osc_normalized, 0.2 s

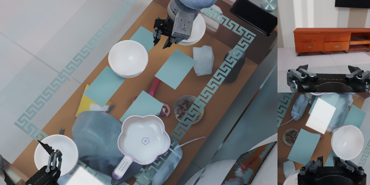R 458 -285 110, 22 10 -97, 87 43 24, 26. L 538 194 170, 95 -17 -27, -18 -98 2, 103. Camera 164 211 1128, 23 -31 -92, -80 -60 0

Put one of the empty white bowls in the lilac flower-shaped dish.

[0.010, 0.055, -0.003, 0.000, -0.002, 0.030, 0.38, 0.000, 0.000, 0.000, 0.000, 0.000, 0.000, -1.00]
